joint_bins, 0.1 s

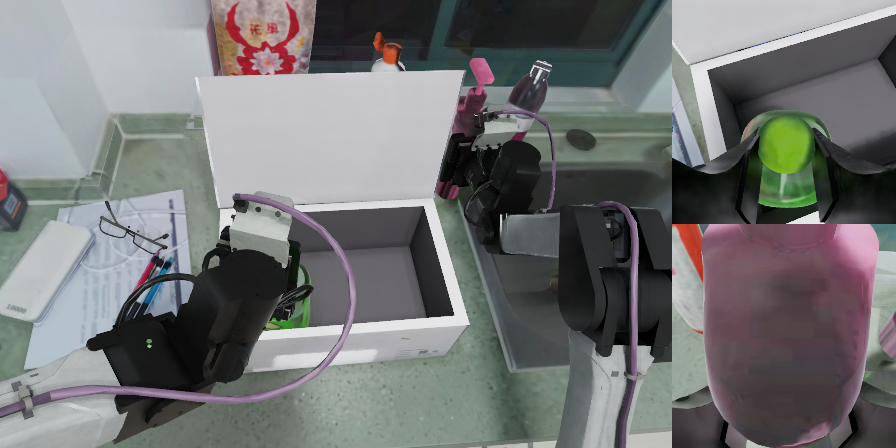R joints -2 132 76 49 -10 -1, 620 -303 96, 98 14 -11, 14 -99 0, 51. L joints -55 84 53 5 -37 -16, 315 27 194, 91 -24 -35, -26 -96 -1, 36. Camera 5 -5 715, 58 -8 -81, -4 -100 7

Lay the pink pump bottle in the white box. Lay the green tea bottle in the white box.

128 123 126 124 128 127 32 135 126 129 135 144 136 0
